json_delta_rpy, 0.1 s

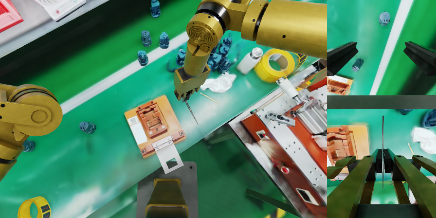R 413 -64 105, 0 0 -100, 44 -90 0, 3. L 281 497 181, 1 1 -100, 64 77 2, 91. Camera 201 -3 766, 25 2 -97, 1 -100 -2

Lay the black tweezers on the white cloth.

{"right": {"position": {"x": 8.8, "y": -13.1, "z": 0.0}, "rotation": {"roll": 0.0, "pitch": 0.0, "yaw": -8.2}, "grip": 0.00}}
